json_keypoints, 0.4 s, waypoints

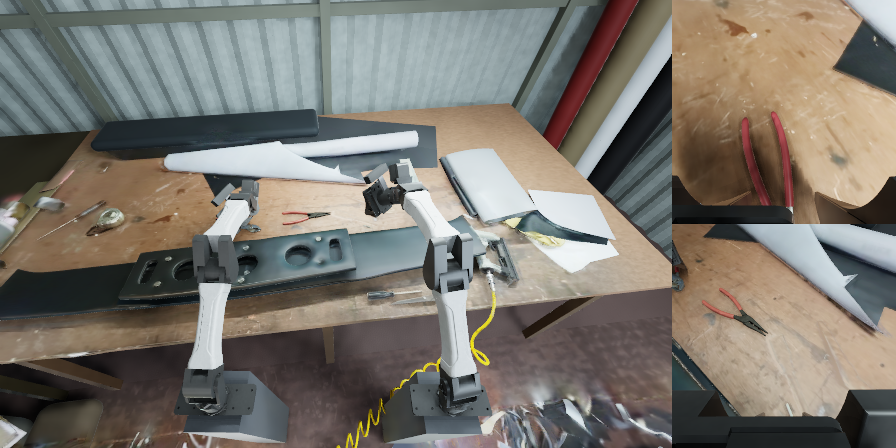R 575 -135 114, 50 57 -65, 74 -68 -3, 38. L 591 378 14, 35 67 -66, 90 -43 4, 65. Camera -110 -13 872, 63 1 -77, 0 -100 0
{"right": {"points": [515.0, -202.8, 193.0, 553.5, -115.0, 115.3, 596.4, -154.4, 113.7]}, "left": {"points": [549.8, 298.5, 93.4, 630.0, 360.1, 16.0, 552.9, 396.6, 12.2]}}

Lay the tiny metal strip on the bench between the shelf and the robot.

{"right": {"points": [519.9, -199.6, 153.5, 556.4, -116.3, 69.6, 597.3, -160.6, 65.2]}, "left": {"points": [547.9, 299.8, 88.7, 626.5, 360.8, 9.2, 549.9, 397.4, 7.0]}}
